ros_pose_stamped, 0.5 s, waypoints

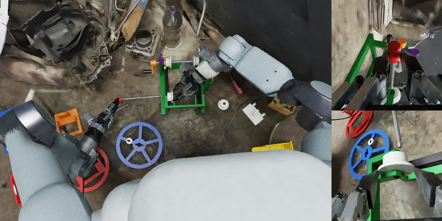R 395 -13 149, -32 71 -63, 87 -5 -49, 49. L 393 220 139, 81 -54 -22, 26 -1 97, 16. Camera 104 48 1194, 22 -2 -98, -9 -100 0
right_pose: {position: {x: 0.3953, y: -0.0127, z: 0.1489}, orientation: {x: -0.716, y: -0.548, z: -0.099, w: 0.421}}
right_gripper: {position: 0.0494}
left_pose: {position: {x: 0.3925, y: 0.2199, z: 0.1389}, orientation: {x: 0.662, y: 0.417, z: 0.258, w: 0.567}}
left_gripper: {position: 0.0159}

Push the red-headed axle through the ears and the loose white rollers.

right_pose: {position: {x: 0.3932, y: -0.0127, z: 0.1447}, orientation: {x: -0.716, y: -0.547, z: -0.097, w: 0.422}}
right_gripper: {position: 0.0069}
left_pose: {position: {x: 0.3926, y: 0.2199, z: 0.1388}, orientation: {x: 0.662, y: 0.416, z: 0.258, w: 0.567}}
left_gripper: {position: 0.0000}
